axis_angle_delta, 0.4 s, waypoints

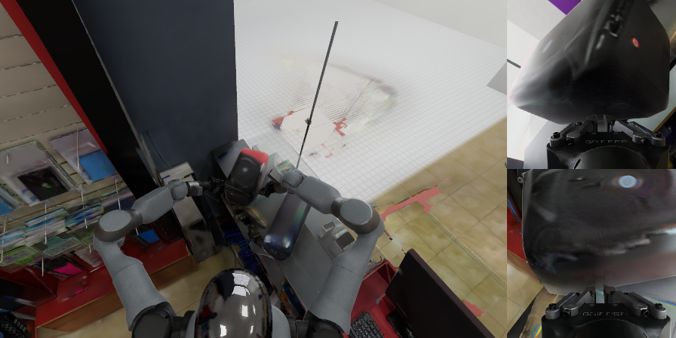R 657 -50 80, 34 49 -81, 88 -48 8, 12. L 711 126 77, 52 -73 -45, -67 -2 -74, 11. Camera -64 -28 1143, 64 1 -77, 4 -100 2

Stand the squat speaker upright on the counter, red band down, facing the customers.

right position: -0.5 1.9 1.8; rotation: 0.88 -0.23 0.42 2.5; gripper: 1.2
left position: -1.7 -2.8 1.5; rotation: -0.51 0.07 -0.86 3.4; gripper: 1.2
